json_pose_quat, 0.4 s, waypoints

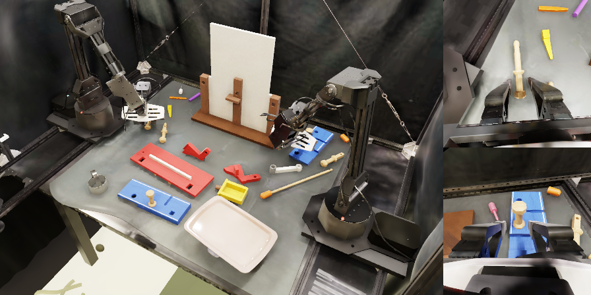R 258 -258 69, 85 -14 -50, -17 -99 0, 32. L 102 303 18, 53 30 -80, 50 -87 1, 33. Camera -682 -461 855, 64 36 -68, 49 -87 0
{"right": {"position": [0.258, -0.258, 0.069], "rotation": [0.040, 0.863, -0.073, 0.498], "gripper": 0.032}, "left": {"position": [0.102, 0.303, 0.018], "rotation": [0.079, -0.915, -0.246, -0.310], "gripper": 0.033}}

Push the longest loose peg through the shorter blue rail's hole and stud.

{"right": {"rotation": [0.039, 0.863, -0.073, 0.498]}, "left": {"position": [0.104, 0.306, 0.013], "rotation": [0.083, -0.914, -0.244, -0.312], "gripper": 0.032}}
